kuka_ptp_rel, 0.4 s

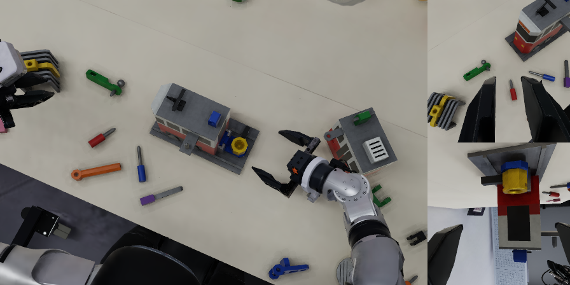R joints -93 -57 124 17 -90 24 -41, 332 -58 94, 21 83 -52, -97 25 2, 82. L joints 42 93 75 2 -49 50 -75, 242 309 255, 58 -45 -68, -62 -79 0, 22. Camera 105 -42 946, 23 10 -97, 40 -92 0

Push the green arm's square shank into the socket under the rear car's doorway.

R: PTP_REL {A1 8.58, A2 -12.49, A3 -2.59, A4 -18.57, A5 7.64, A6 13.32, A7 18.00}
R: GRIP(82.6)
L: GRIP(22.9)
